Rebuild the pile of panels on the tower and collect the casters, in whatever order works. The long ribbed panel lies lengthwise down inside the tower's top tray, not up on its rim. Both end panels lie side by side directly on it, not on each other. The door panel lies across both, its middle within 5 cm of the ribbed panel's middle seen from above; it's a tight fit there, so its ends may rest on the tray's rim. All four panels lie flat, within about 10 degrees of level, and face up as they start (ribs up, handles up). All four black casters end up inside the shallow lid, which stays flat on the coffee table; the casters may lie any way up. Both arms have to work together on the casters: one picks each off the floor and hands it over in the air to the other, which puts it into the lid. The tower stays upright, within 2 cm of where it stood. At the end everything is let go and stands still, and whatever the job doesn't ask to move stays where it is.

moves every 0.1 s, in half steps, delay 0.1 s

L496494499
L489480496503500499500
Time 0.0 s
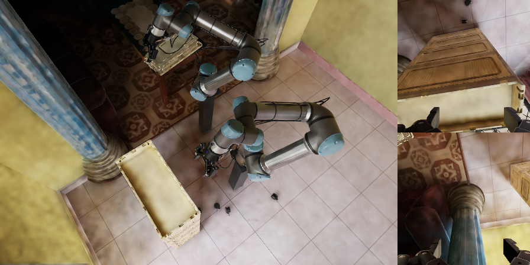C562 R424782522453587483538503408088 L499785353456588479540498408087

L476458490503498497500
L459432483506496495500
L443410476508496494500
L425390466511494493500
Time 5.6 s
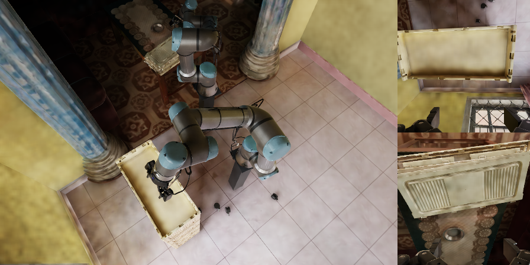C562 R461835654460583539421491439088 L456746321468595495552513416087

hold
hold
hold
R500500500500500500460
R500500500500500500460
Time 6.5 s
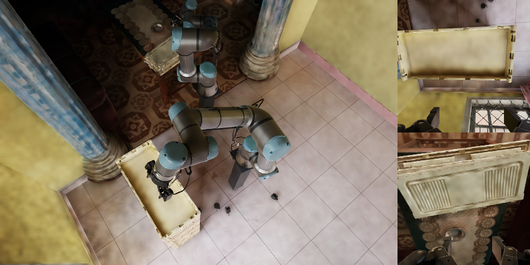C562 R461835654460583539421491440047 L456746321468595495552513416087

R500500500500500500477
R500500500500500500477
R500500500500500500483
R500500500500500500495
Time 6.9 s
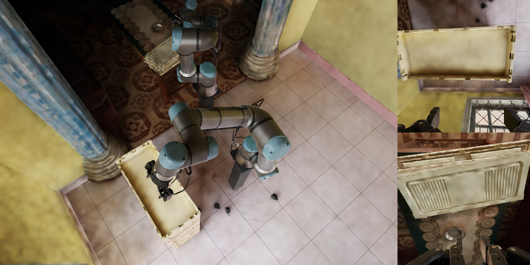C562 R461835654460583539421491440024 L456746321468595495552513416087

R502512501495500503500
R506548500487500508500
R513598498473502521500
R521652492458506535500
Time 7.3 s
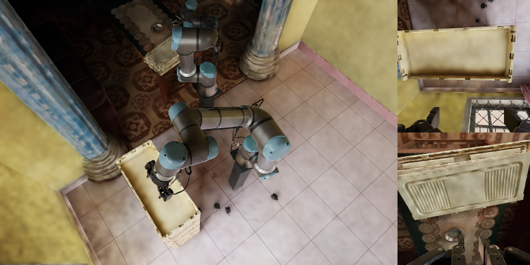C562 R462838654459583537421487440024 L456746321468595495552513416087

R527696481444512552500
R529720467435520568500
R527722454431530585500
R524704445431542600500
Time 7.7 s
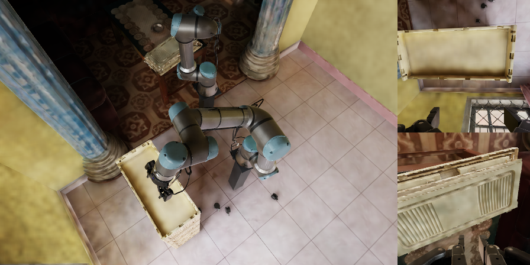C562 R466866651439577518426451454024 L456746321468595495552513416087

R521672446436554610500
R521632454443566614500
R525594468451574610500
R530560484459580603500
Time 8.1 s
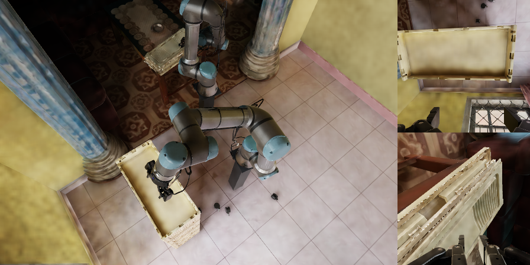C562 R468883645416551518446417483024 L456746321468595495552513416087

R537534497467578590500
R538518506475570574500
R533508508483554555500
R525502508489536534500
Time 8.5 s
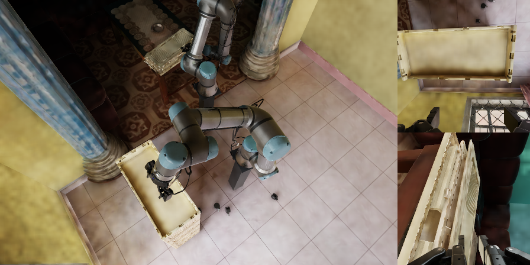C562 R472888644411523540478403508024 L456746321468595495552513416087

R515500505493522521500
R508500502497512510500
R504500501498506506500
hold
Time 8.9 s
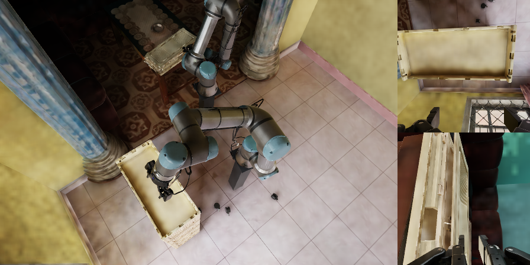C562 R473888645413517547487402512024 L456746321468595495552513416087

hold
hold
hold
hold
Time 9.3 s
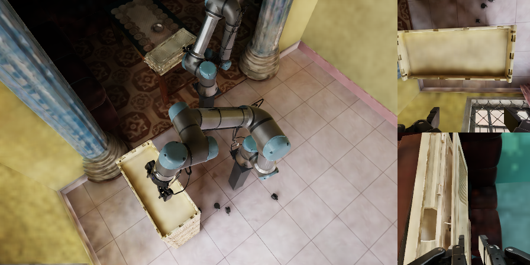C562 R473888645414517548488401512024 L456746321468595495552513416087

R499510504
R494518506
R491528508
R489534509
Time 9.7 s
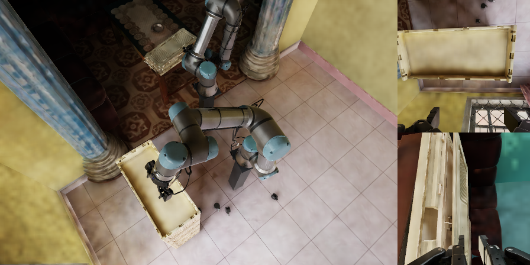C562 R473890645414516548488401512024 L456746321468595495552513416087

R487538508
R487538508
R484532512
R481526515
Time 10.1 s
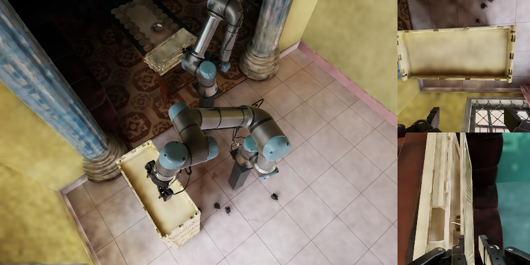C562 R472894647414516548488401512024 L456746321468595495552513416087

R478518518
R477510520
R474504521
R474500523
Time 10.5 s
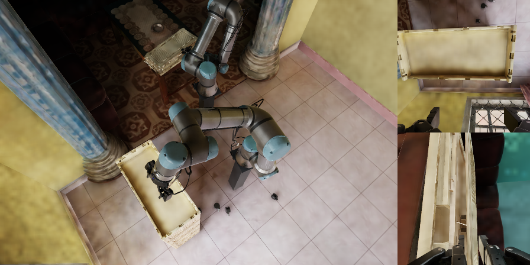C562 R469896649414517548488401512024 L456746321468595495552513416087

R479500519
R484498512
R490498505500498500476
R495498503500498500476
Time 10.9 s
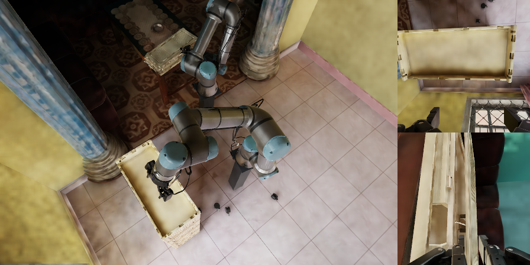C562 R467896651414516548488401512024 L456746321468595495552513416087

R497498501501498498476
hold
R499498502501500498486
R497500501501500498490
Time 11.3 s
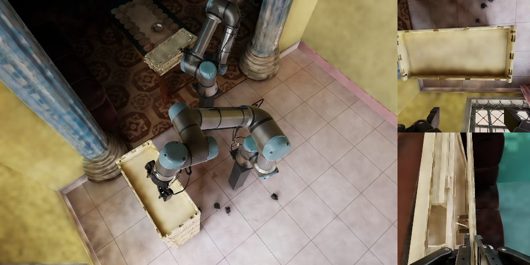C562 R467896651413517547488402512010 L456746321468595495552513416087

R498482499501500498490
R498466499500500500490
R496444501
R495430503
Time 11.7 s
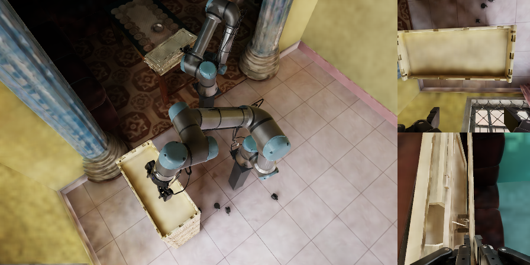C562 R467893651414517547488402512010 L456746321468595495552513416087

R486416512
R474410521
R466410529
R463414532
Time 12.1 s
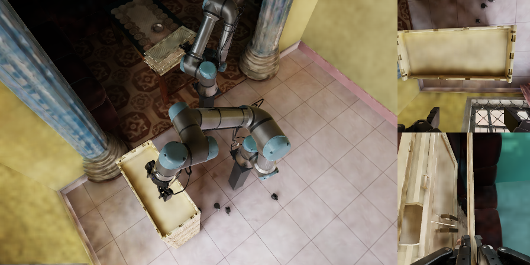C562 R465884653414517547488402513009 L456746321468595495552513416087

R469434526
R478456516
R485476508
R492488504
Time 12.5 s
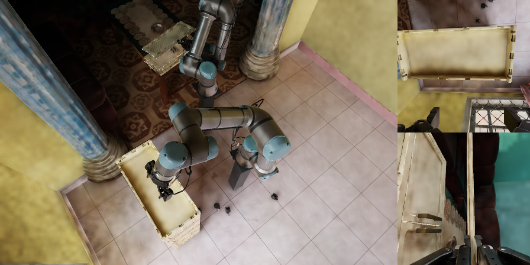C562 R462876656414517547488402512009 L456746321468595495552513416087

R496494501
R497496501
hold
hold
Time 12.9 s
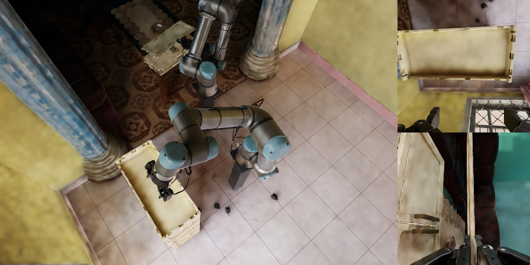C562 R462876656414517547488402513009 L456746321468595495552513416087

R492496498
R477490493501494496491
R455482484500488494491
R425472470499482489491
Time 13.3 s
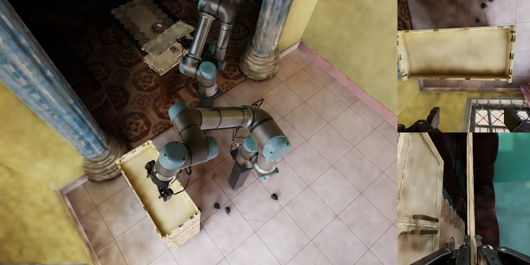C562 R460875656413517546487402512009 L456746321468595495552513416087

R397458455498476485491
R367444437499470483491
R340428414500464479491
R319412389501460477491
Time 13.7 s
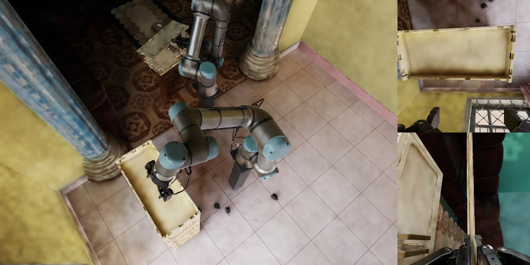C562 R444869649409524535478403511009 L456746321468595495552513416087

R303394361503458476491
R345414385503468482491
R341402360507468483491
R337388330509466484491
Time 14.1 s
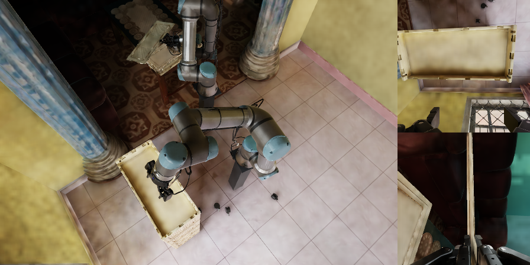C562 R426859636408531522470405506009 L456746321468595495552513416087

R372408359508474488491
R365388323511472491491
R366368286513470493491
R396392323512476495491
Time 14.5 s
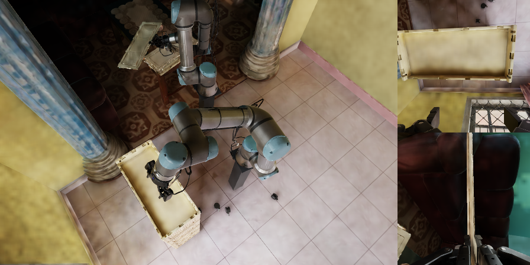C562 R408846617407535512465407498009 L456746321468595495552513416087

R398370284513474500491
R432404336510480501491
R435380293509478505491
R445358252510476509491
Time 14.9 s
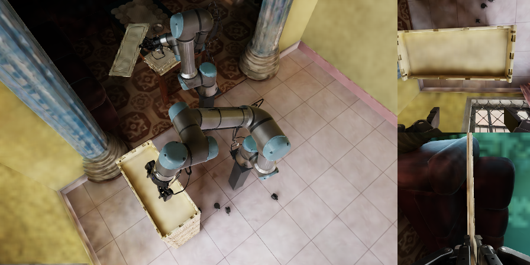C562 R397832594406535504465407490009 L456746321468595495552513416087

R460382293508480509491
R477362258508478513491
R491398321505484510491
R510378287503480516491
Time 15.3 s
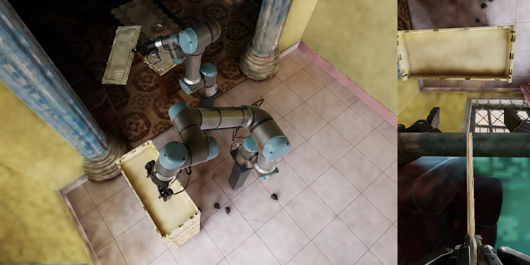C562 R392815564405531496470406483009 L456746321468595495552513416087

R533362261502478521491
R534386303501482517491
R557374285499478523491
R581370282495478524491
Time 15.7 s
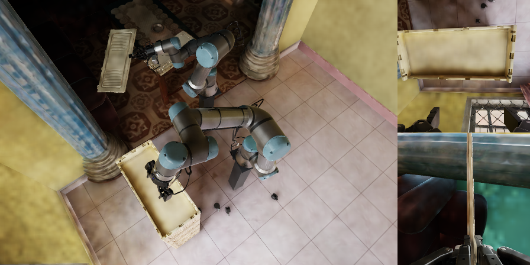C562 R395801538403523488479404481009 L456746321468595495552513416087

R569398327496482520491
R589394324493480523491
R601396332491480522491
R612396338488480524491
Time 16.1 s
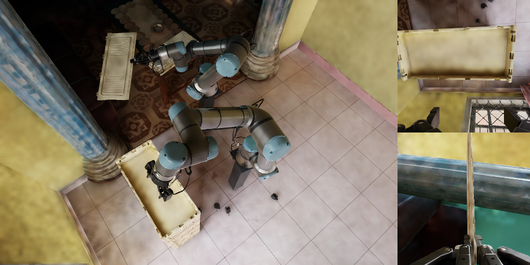C562 R404789519403515481488402481009 L456746321468595495552513416087

R613402353487480521491
R602418381488484519491
R581440414491488514491
R555460446493492508491
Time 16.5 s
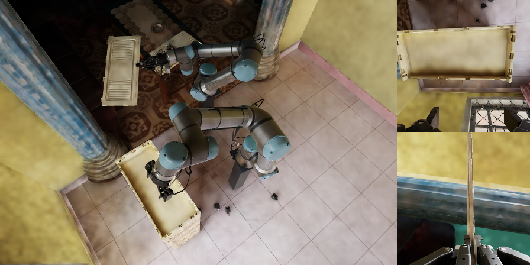C562 R416778502404506473498401486009 L456746321468595495552513416087

R532478470496496505491
R517488484
R509494492
R505496497
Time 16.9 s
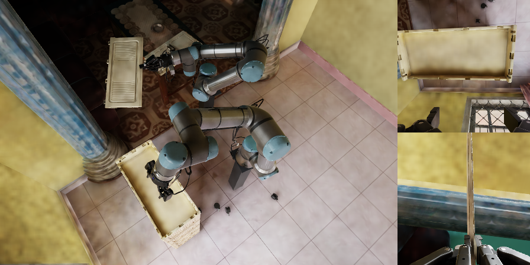C562 R420775498404504471500401487009 L456746321468595495552513416087

R503496499
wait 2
R501496498
R497492491498496499491
R490486478498494499491
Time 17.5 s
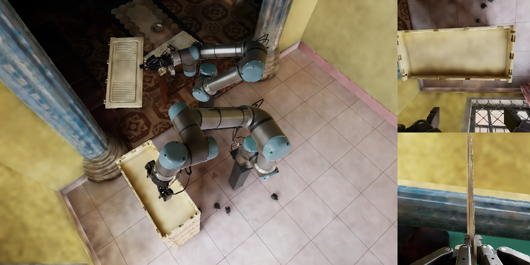C562 R420775498404503471500401487009 L456746321468595495552513416087

R480478462495490496491
R470472442494486494491
R460468420492482491491
R452468393493480489491
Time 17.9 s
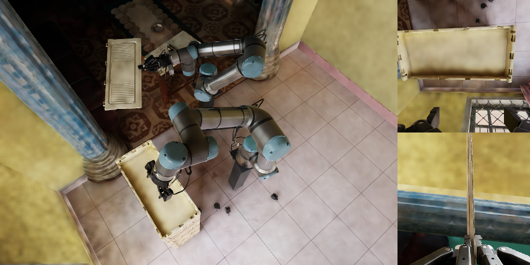C562 R417772491406505465499401490009 L456746321468595495552513416087

R446472364493476489491
R446480332492474487491
R450490298492472487491
R461504264494470486491
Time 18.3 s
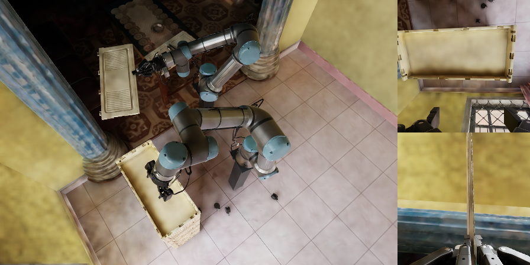C562 R411769476410508457495400492009 L456746321468595495552513416087

R478518229494470486491
R491520281497476489491
R512534261497476489491
R538548239499476489491
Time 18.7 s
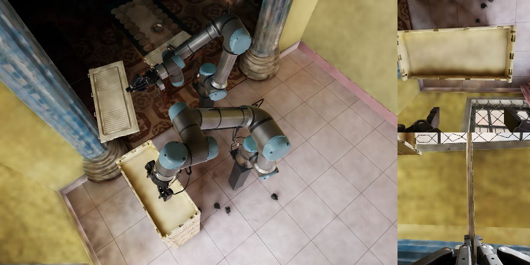C562 R408771448416512446490401494009 L456746321468595495552513416087

R539542290499480491491
R564556262499478491491
R595570243500478492491
R584558294500482494491
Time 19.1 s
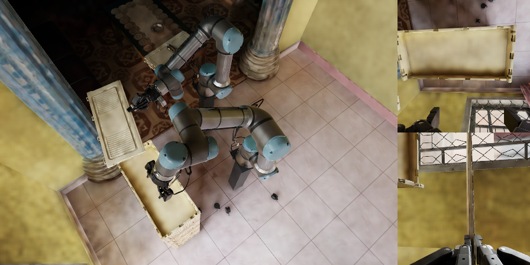C562 R413777419422515439486401493009 L456746321468595495552513416087

R613572273500480494491
R639582269502480494491
R617568319502484494491
R643578312502484494491
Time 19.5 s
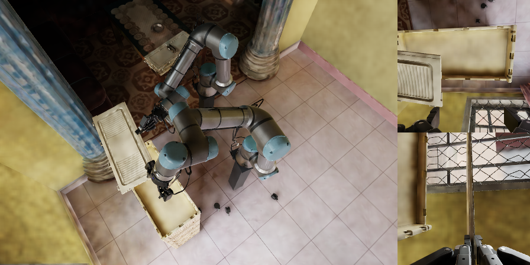C562 R427786392428518433484402491009 L456746321468595495552513416087

R657582321501484496491
R671586323501482496491
R637568365501486498491
R631564384501488498491
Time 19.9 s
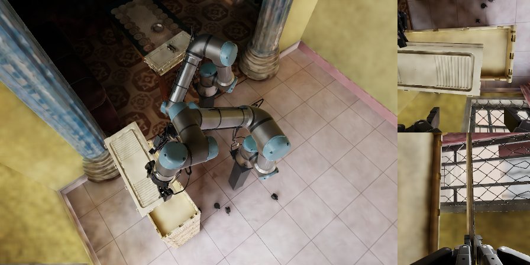C562 R445795371433519428483402489009 L456746321468595495552513416087

R613554407501490498491
R591544430501492498491
R565530453
R540518473
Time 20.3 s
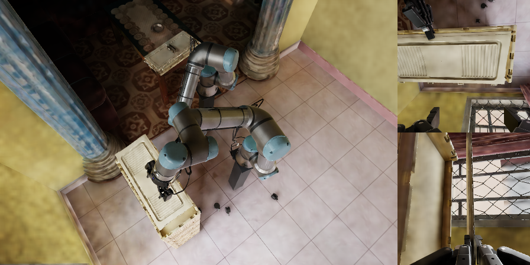C562 R458801361436520426483402488009 L456746321468595495552513416087

R521510486
R511504493
R503502497
hold
